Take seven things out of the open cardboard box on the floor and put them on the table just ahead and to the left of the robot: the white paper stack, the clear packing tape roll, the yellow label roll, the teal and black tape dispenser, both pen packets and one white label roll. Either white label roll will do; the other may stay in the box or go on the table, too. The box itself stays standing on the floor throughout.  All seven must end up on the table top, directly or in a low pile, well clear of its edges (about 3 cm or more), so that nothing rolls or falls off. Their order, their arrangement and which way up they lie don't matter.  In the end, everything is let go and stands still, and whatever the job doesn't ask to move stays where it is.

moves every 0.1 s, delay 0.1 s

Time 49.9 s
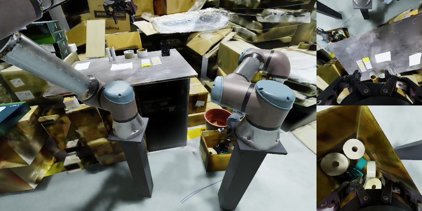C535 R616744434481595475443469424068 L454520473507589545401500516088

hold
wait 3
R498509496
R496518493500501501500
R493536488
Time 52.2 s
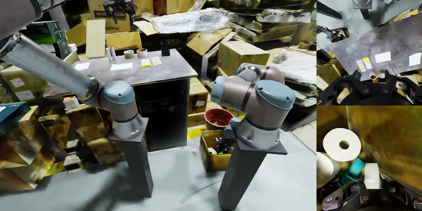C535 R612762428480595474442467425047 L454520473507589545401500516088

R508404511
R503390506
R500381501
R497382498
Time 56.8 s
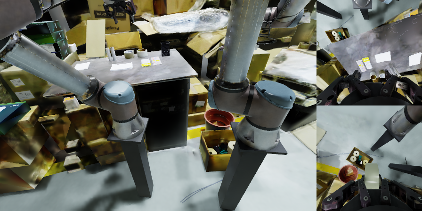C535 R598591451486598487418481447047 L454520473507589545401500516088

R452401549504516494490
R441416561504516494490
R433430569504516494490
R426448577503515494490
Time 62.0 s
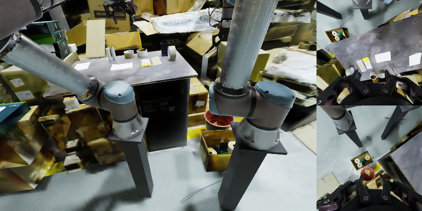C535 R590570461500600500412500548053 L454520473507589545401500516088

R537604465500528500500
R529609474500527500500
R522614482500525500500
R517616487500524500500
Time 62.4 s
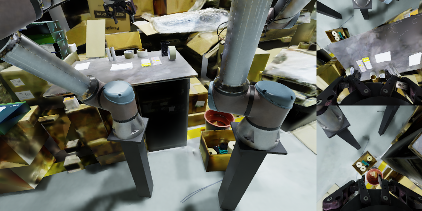C535 R600595453500600500426500567047 L454520473507589545401500516088

R513617491500522500493
R511618492500522500493
R511618493500521500493
R510618493500520500490
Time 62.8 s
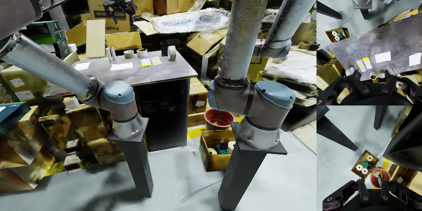C535 R603623451500600499440500580044 L454520473507589545401500516088

R511618493500519500500
R512618493500518500500
R515618492501518500500
R517618491501517500500
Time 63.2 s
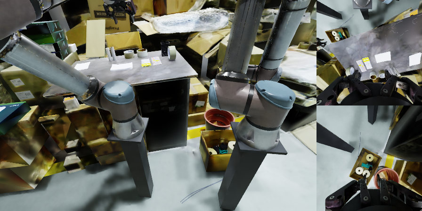C535 R606652449500600499454500589037 L454520473507589545401500516088

R521617491501517500500
R524617490500516500500
R528616489500515500500
R531616488500515500500
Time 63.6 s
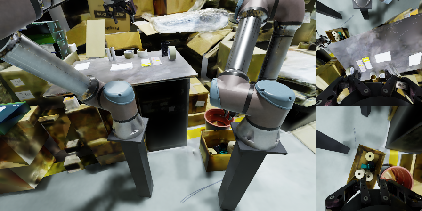C535 R611680448500600500467500594037 L454520473507589545401500516088

R529617488500512500500
R526617489500510499500
R519619491500506499500
R513619494500504499500
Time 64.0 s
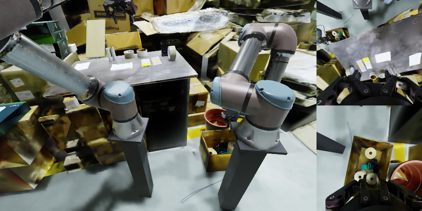C535 R618708445499600500477500597037 L454520473507589545401500516088

R508614496
R505608497
R503589498
R502571498
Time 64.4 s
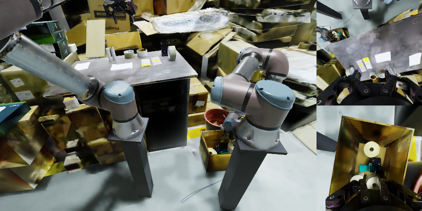C535 R620736444500600500479500598037 L454520473507589545401500516088

R502547499
R501528500
R501515500
R501507500
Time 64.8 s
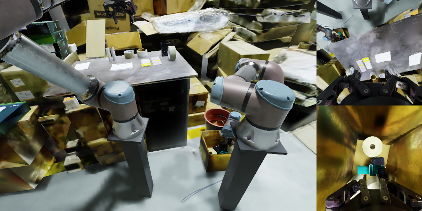C535 R620749444500600500479500598037 L454520473507589545401500516088

R501503500
R502502500
hold
hold
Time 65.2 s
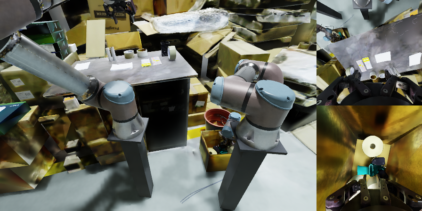C535 R620751444500600500479500598037 L454520473507589545401500516088

hold
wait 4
R499509500
R498518500500499500500
R497536500
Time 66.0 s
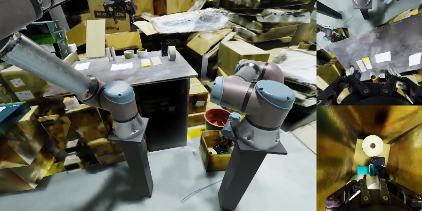C535 R621751444500600500480500598037 L454520473507589545401500516088

R496551500
R496553501
R497551500
R498542500
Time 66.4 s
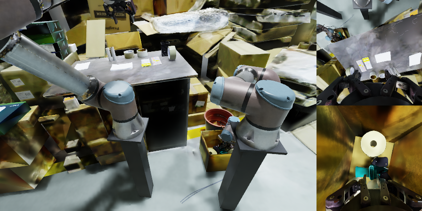C535 R620763444500600500479500598037 L454520473507589545401500516088

R498535500
R499524500
R499516500
R499509500500499500463
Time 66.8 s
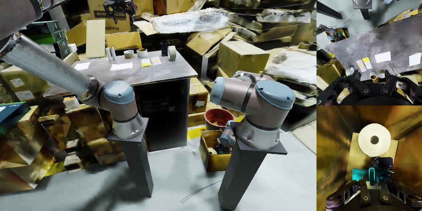C535 R620771444500600500479500598037 L454520473507589545401500516088

R499504500500499500463
R499501500500499500463
R499499500
R499491500500500500477
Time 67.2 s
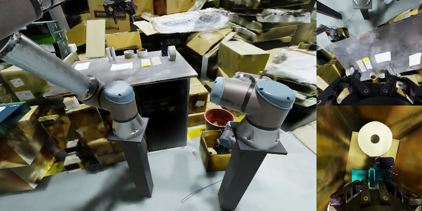C535 R620772444500600500478500598022 L454520473507589545401500516088

R499482500500500501480
R499462500500500501480
R500445501501500500480
R500422501
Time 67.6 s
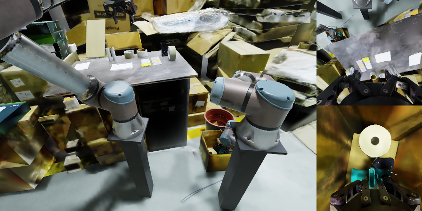C535 R619768444500600499478501598020 L454520473507589545401500516088

R501404501
R501390500
R500382500
R500383499
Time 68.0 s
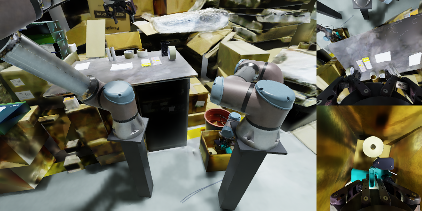C535 R620747444500600500478500598020 L454520473507589545401500516088

R499387499
R499406499
R499424498
R499450499
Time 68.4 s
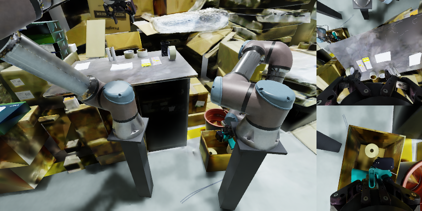C535 R620720444500600500478500598020 L454520473507589545401500516088

R500469499
R500483500
R500491500
R500495501
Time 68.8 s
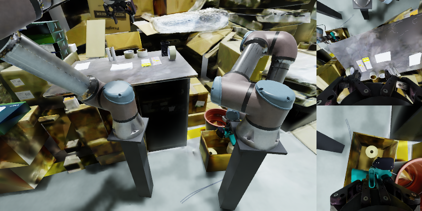C535 R619711443500600500478500598020 L454520473507589545401500516088

R500497501
hold
hold
hold
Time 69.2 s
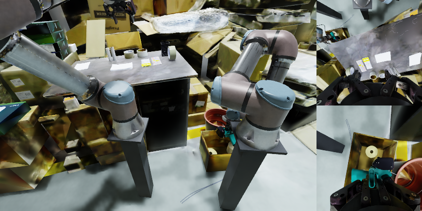C535 R619710443500600500478500598020 L454520473507589545401500516088

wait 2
R497492501
R494482502
R486460505
R480441508
R474420510
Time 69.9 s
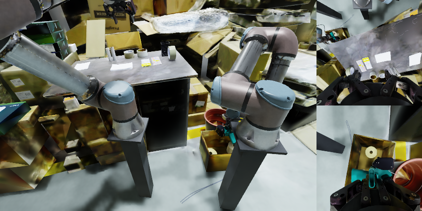C535 R618706444500600500478500598020 L454520473507589545401500516088

R471405510499499500490
R471394510
R471388509
R474385507500498500490
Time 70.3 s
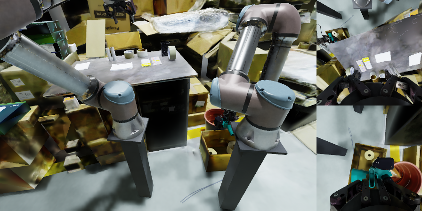C535 R612684447500600500478500598020 L454520473507589545401500516088

R477383506
R480382504
R483382503
R485381502500498500490
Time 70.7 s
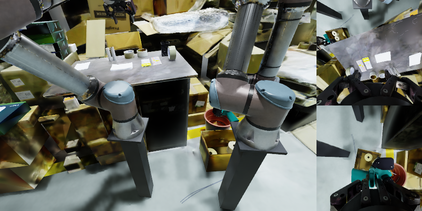C535 R607656449500600500477500597020 L454520473507589545401500516088

R486381501
R488380502
R488379502500498500490
R485379503
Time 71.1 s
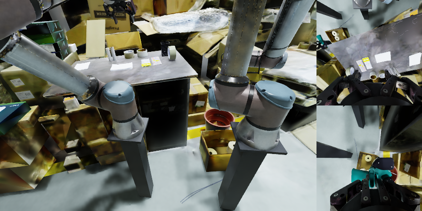C535 R603628450500600500476500597020 L454520473507589545401500516088

R482379504500498500490
R473382506
R465385508500497500490
R450392512
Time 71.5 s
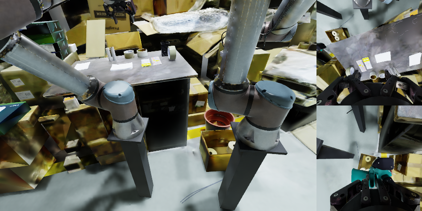C535 R599599452500600500474500597020 L454520473507589545401500516088

R438399515
R423414519500497500490
R412426523
R402443526
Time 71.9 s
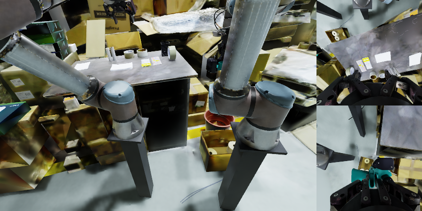C535 R586575455500600500472500596020 L454520473507589545401500516088

R394458528500498500490
R389473529
R385484530
R384493530500498500490
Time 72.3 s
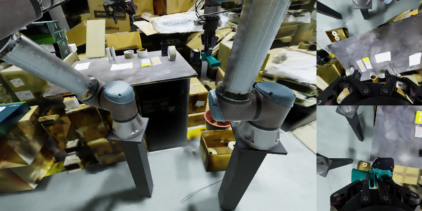C535 R561563462500600500471500596020 L454520473507589545401500516088

R383498530
R382501531
R382502531
R381504531500498500490
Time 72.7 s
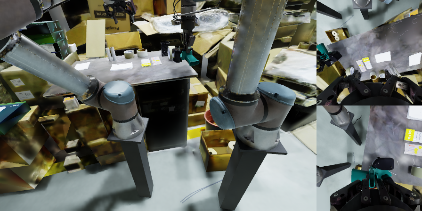C535 R533562469500600500470500595020 L454520473507589545401500516088

R381505531
R394520527
R407535524
R434543517
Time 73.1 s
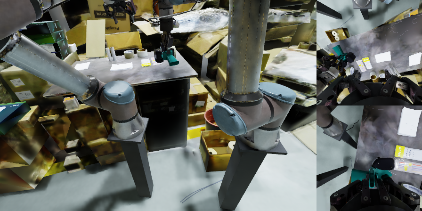C535 R506564477500600500468500595020 L454520473507589545401500516088

R456546511
R475540506
R487533503
R494524501500500500518
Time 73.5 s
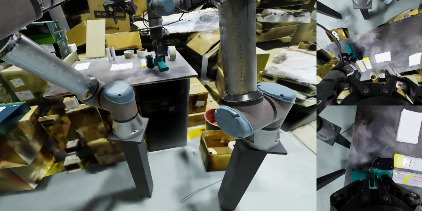C535 R493573480500600500468500595020 L454520473507589545401500516088

R497517501500500500518
R499510501500500500518
R499506500500500500518
R499504500500500500513
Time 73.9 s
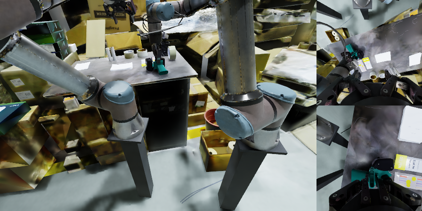C535 R492578480500600500468500595032 L454520473507589545401500516088

R500503500
R500503500
hold
hold
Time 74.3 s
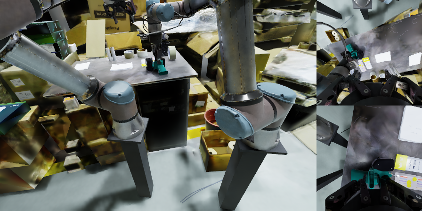C535 R492578480500600500468500595038 L454520473507589545401500516088

hold
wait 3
R500489500
R500479500
R505459499500498500500
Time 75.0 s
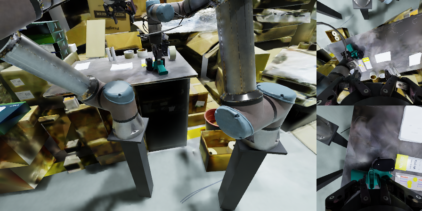C535 R492579480500600500468500595038 L454520473507589545401500516088

R510442498500497500500
R537444490500494500507
R562450484500492500507
R586466477500490500507
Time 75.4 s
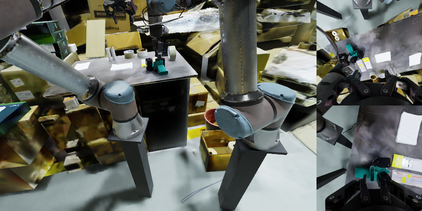C535 R495568479500600499466501594038 L454520473507589545401500516088

R601480472500489500507
R609490469500489500500
R613496468500488500500
R615499467501487500500
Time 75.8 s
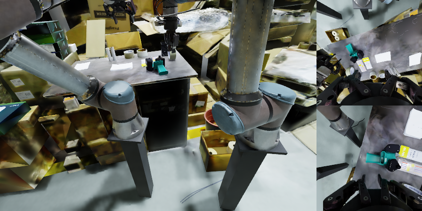C535 R518561473500600499457501590045 L454520473507589545401500516088

R616501467501487500500
R616505467501485500500
R616508467500485500500
R614517467500483500507
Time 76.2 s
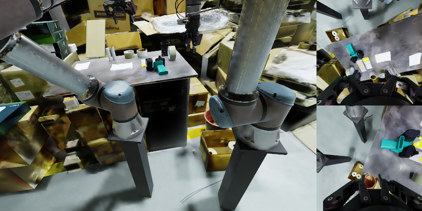C535 R550562465500600500446500584045 L454520473507589545401500516088

R612526467500482500507
R605542467500480500507
R598555468500478500507
R584572471501477500500
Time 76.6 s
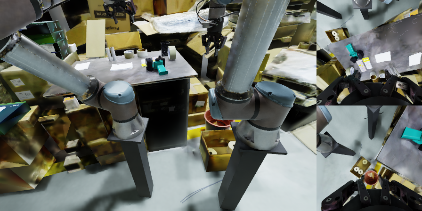C535 R573568459500600499435500576051 L454520473507589545401500516088

R573585474501477500500
R556598478501478500500
R543606481500479500500
R528613484500480500506
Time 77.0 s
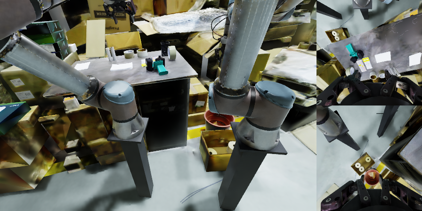C535 R592587453500600500422500562052 L454520473507589545401500516088

R517616486500481500506
R509618488500482500506
R505618489500483500506
R502619490500484500500
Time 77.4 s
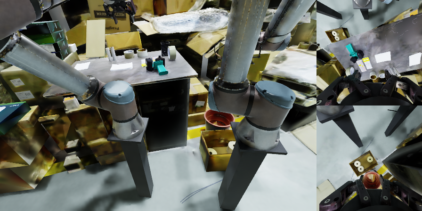C535 R597615450500600500413500549057 L454520473507589545401500516088

R501619490500484500500
R500619489500485500500
R500619489500486500500
R499619487500487499500
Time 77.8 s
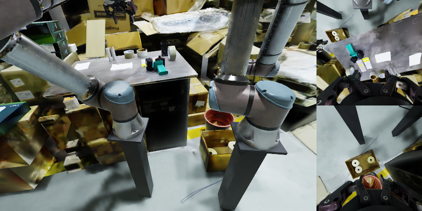C535 R597644448499600500407500536058 L454520473507589545401500516088

R499619486500487499500
R499619484500488499500
R499619483500488500500
R499620480500488500500
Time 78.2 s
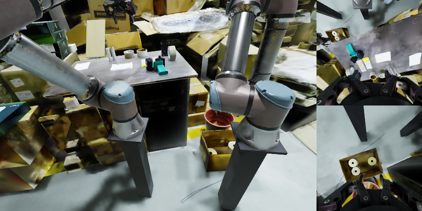C535 R597673445500600500403500526058 L454520473507589545401500516088

R499620479500489500500
R499620480500491500500
R499620482500493500500
R500621486500496500500
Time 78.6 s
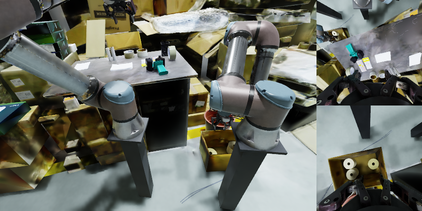C535 R597702441500600499401500517058 L454520473507589545401500516088

R500621490
R500615494
R500609496
R500590497
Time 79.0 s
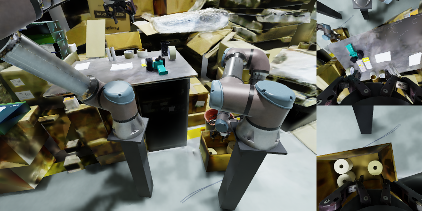C535 R597731439500600499401500514058 L454520473507589545401500516088

R500572498
R500548499
R500529499
R501515500
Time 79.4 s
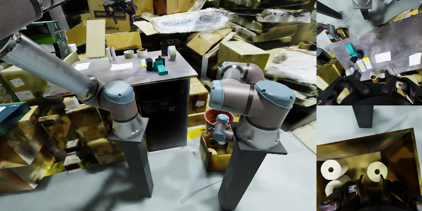C535 R597749438500600500401500514058 L454520473507589545401500516088

R501507500
R501503500
hold
hold
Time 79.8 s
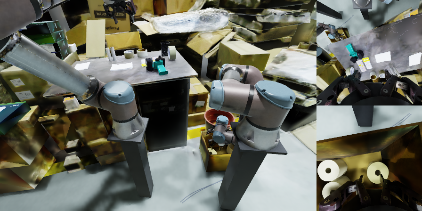C535 R597752438500600500401500514058 L454520473507589545401500516088

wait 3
R500510500
R500519501
R500532501
R500541501
R499542500
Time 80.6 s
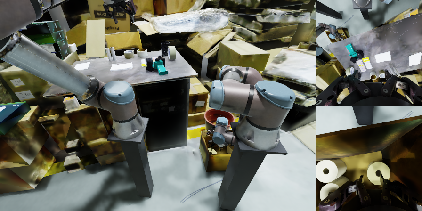C535 R597756438500600500401500514058 L454520473507589545401500516088

R499541500
R499537500
R499533500
R499524500
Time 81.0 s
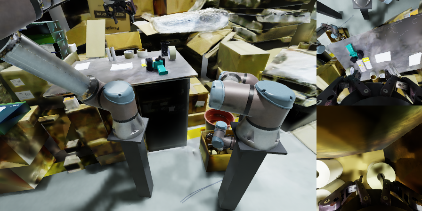C535 R597766438500600500401500514058 L454520473507589545401500516088

R499517500
R499509500500500500460
R499504500500500500460
R499501500500500500460
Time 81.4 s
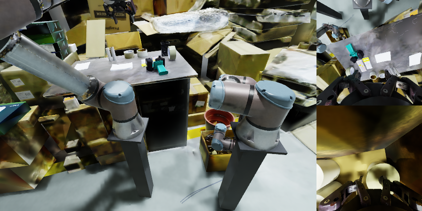C535 R597771438500600500401500514058 L454520473507589545401500516088

R499499500
R500490500500500500460
R499482500500500500460
R500462500500500500460
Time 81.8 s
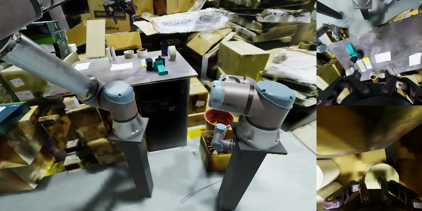C535 R597770438500600499401500514043 L454520473507589545401500516088

R502444502501500500460
R504421502
R507402502
R510389502
